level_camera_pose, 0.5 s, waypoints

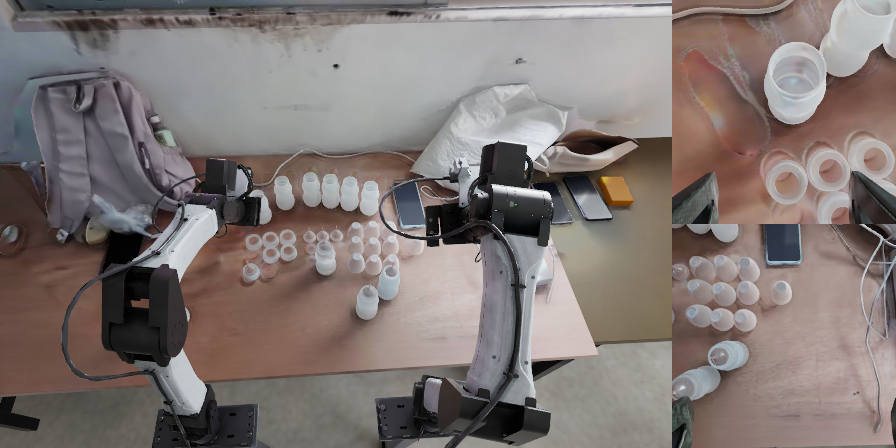R 216 608 393, 0 88 48, 100 -2 4, 98. L -234 795 567, 5 82 57, 100 1 -10, 64. Camera 933, -1 83 55, 100 1 0
R554652348500588548600498504098 L442699392505582557600501490064

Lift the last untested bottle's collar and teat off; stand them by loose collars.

L417687348492591541599501517068
